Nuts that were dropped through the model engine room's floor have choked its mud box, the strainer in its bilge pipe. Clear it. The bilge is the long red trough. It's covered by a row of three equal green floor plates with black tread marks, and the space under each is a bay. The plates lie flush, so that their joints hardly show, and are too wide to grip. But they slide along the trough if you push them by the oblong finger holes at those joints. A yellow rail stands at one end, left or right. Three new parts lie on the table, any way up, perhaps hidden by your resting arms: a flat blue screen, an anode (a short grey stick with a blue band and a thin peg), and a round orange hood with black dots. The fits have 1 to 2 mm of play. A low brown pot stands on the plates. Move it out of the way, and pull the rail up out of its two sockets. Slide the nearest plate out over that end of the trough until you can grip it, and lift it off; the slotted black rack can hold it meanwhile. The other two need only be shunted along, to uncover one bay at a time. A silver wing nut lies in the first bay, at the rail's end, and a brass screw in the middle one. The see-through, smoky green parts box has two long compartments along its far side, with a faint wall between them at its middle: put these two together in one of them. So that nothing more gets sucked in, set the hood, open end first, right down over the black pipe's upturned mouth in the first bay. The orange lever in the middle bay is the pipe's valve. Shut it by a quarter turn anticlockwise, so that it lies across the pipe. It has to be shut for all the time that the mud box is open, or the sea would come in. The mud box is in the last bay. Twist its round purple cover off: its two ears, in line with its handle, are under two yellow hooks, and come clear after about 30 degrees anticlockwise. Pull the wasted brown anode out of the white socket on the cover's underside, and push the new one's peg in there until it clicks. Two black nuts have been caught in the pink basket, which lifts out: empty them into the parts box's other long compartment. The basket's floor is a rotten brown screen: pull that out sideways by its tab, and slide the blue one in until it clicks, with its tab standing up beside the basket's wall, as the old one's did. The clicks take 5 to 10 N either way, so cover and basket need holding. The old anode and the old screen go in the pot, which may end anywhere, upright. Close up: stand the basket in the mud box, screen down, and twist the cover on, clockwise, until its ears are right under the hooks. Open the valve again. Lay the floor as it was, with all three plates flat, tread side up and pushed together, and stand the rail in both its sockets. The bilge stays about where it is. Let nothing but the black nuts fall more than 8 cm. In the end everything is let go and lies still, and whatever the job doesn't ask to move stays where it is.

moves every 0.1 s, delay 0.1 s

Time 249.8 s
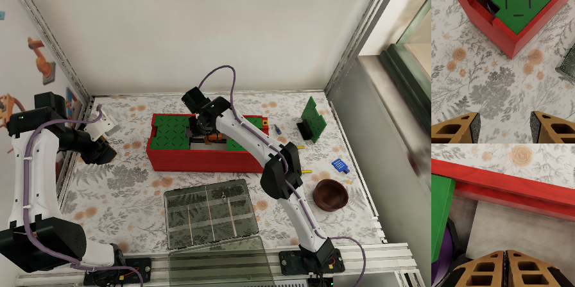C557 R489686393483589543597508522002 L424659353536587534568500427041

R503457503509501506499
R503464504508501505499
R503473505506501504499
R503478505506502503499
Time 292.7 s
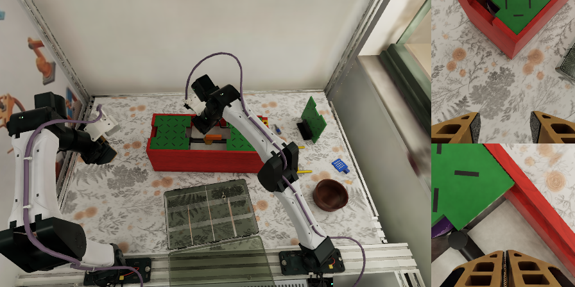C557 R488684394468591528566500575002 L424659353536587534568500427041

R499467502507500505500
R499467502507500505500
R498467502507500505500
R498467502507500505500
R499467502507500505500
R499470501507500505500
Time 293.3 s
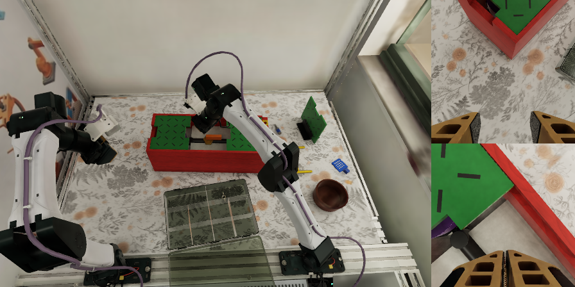C557 R488683394468590528566500575002 L424659353536587534568500427041

R499471501506500505500
R499470501506500505500
R497467503508500506500
R497467504508500505500
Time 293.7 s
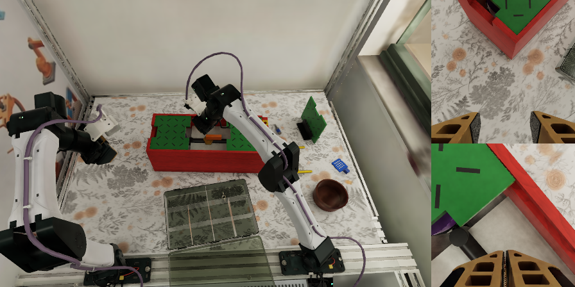C557 R489684394469591527566500575002 L424659353536587534568500427041

R500500500500500500500
hold
hold
hold
hold
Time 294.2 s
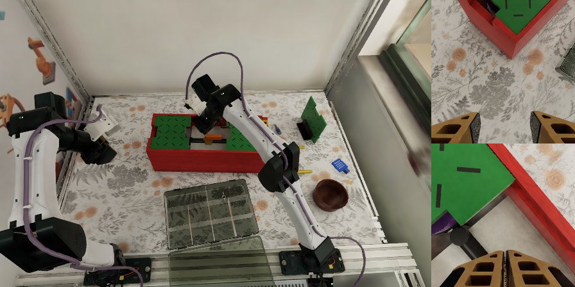C557 R489684394469591527566500575002 L424659353536587534568500427041

R500498500
R500495500
R500488499502500502500
R501481499504500503500
R501470499506500504500
R500452499510500507500
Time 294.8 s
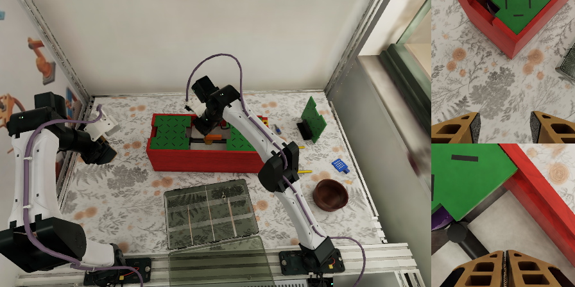C557 R490686393471592525566501575002 L424659353536587534568500427041

R499441498512500509500
R500437498512500509500
R499443500511500509500
R498453501510500508500
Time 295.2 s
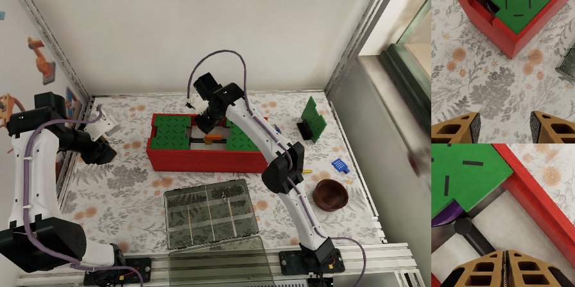C557 R490678392468590529566499575002 L424659353536587534568500427041

R498463500508500506500
R498464499507500506500
R499465500507500506500
R499465500507500506500
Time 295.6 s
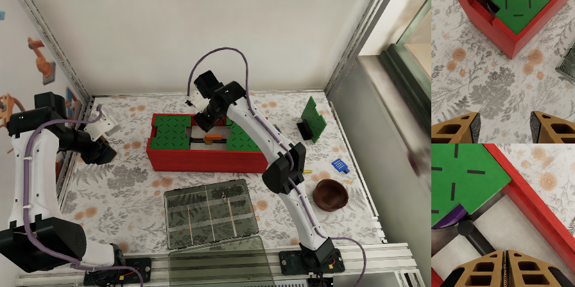C557 R490678392468590530566499575002 L424659353536587534568500427041

R498465500507500506500
R498465499507500506500
R498465500507500506500
R498465500507500506500
R499465500507500506500
R498465500507500506500
R498466499507500506500
R498465499507500506500
R498465500507500506500
R499466500507500506500
R499466500507500506500
R500500500500500500500
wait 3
R502494496500502500500
R504490492499503500500
R508482482498507500500
R512472475498510500500
R516464465499514500500
R516454460502516501500
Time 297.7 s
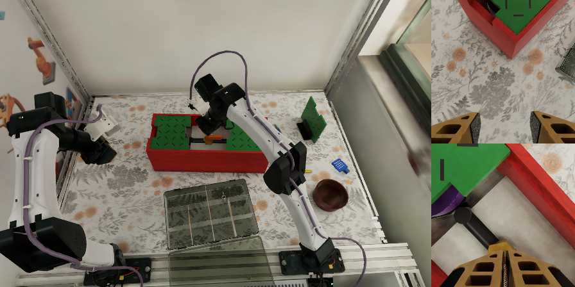C557 R494680388473593525571501571002 L424659353536587534568500427041

R512456467503513503500
R513462469504515503500
R517474467503517502500
R514482474502515501500
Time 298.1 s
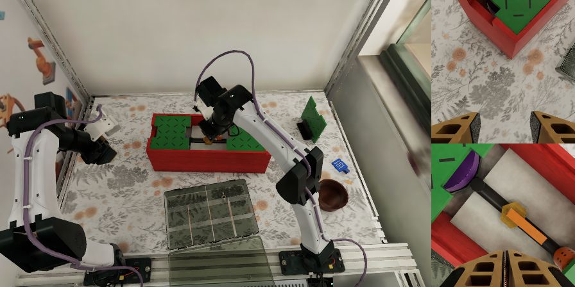C557 R500674375480595525580501560002 L424659353536587534568500427041

R510478474505515503500
R511478474507517504500
R510480479507514504500
R508482479509514505500
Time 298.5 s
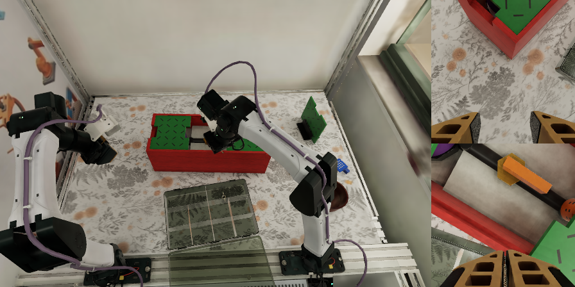C557 R506674364487596525587499549002 L424659353536587534568500427041

R508487480510516505500
R508491483508513504500
R505496485509513505500
R505503488510513506500
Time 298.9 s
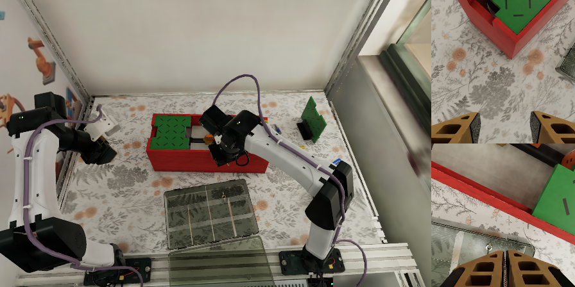C557 R509677357492596527591497540002 L424659353536587534568500427041

R506513485510513506500
R503515487510512506500
R499510495511511508500
R497510498512510508500
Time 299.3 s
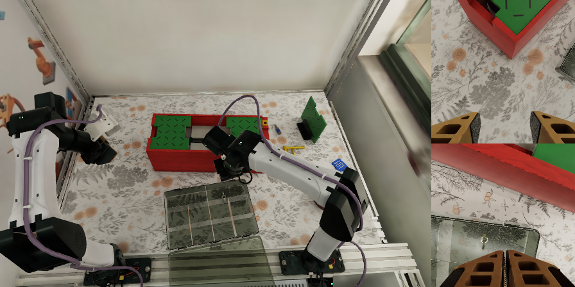C557 R515688348497596528595494530002 L424659353536587534568500427041

R497509499512509508500
R496507499511508508500
R494501502510507508500
R493497505510506508500
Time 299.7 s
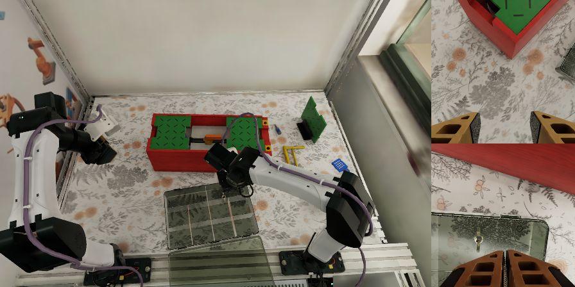C557 R517697344499595531597493524002 L424659353536587534568500427041

R493495506510505507500
R494495505509504507500
R494493505509503506500
R494492506508503506500
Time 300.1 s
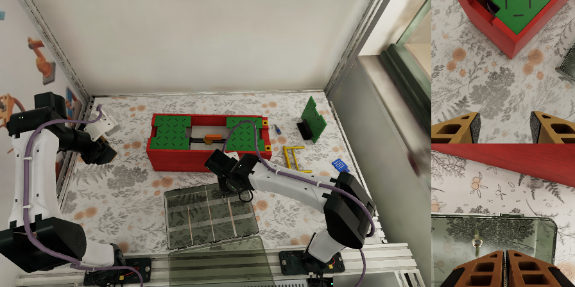C557 R518701343499595532598494521002 L424659353536587534568500427041

R493490506508502506500
R493491506508502506500
R494492506508502505500
R494491506507501505500
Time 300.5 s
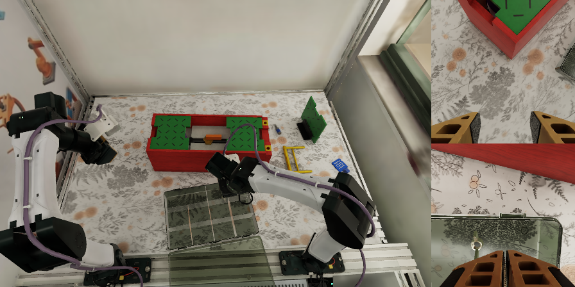C557 R518703343499594533598495520002 L424659353536587534568500427041

R494488507507501505500
R494487507507501505500
R494487506507501504500
R495487506507501504500
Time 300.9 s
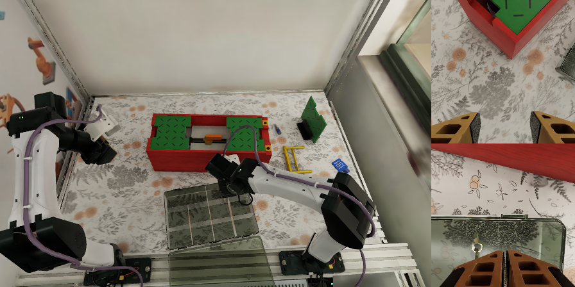C557 R517704343498594534598495520002 L424659353536587534568500427041

R495487506507501504500
R495487506506501504500
R495487505506501504500
R495486505506501504500
R495486505506501504500
R495487505506501504500
R495486505506501504500
R495486505506501504500
R495486505506501504500
R495486505506501504500
R495486505506501504500
R495487505506501504500
R496491505504501503500
R498496503503501502500
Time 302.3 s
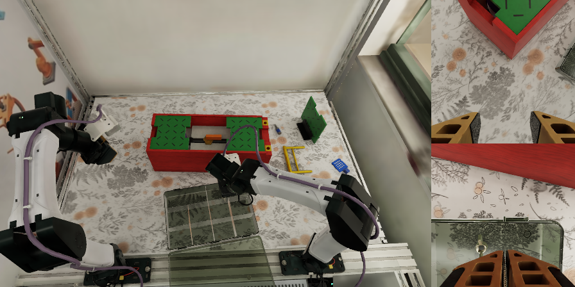C557 R516701344496593537598497519002 L424659353536587534568500427041

R499499502
R499499502
hold
hold
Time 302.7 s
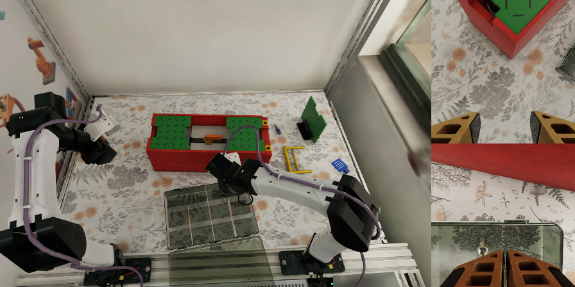C557 R516701344495592539598498518002 L424659353536587534568500427041

hold
R500500501
R500501500500500500500
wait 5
R500502500
R500505500
R500511501
